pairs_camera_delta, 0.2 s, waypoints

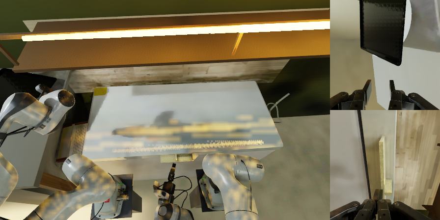R 59 365 1159, 26 -80 55, 0 -57 -82, 2. L -674 11 858, -84 16 52, 52 52 68, 34. Camera 1152, 0 -52 -85

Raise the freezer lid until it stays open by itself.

R: position x=+0 y=+3 z=+31 rotation rx=-0.8 ry=-0.4 rz=+1.0 grip=-1 | L: position x=+0 y=+0 z=+0 rotation rx=+0.0 ry=-0.1 rz=+0.0 grip=+1
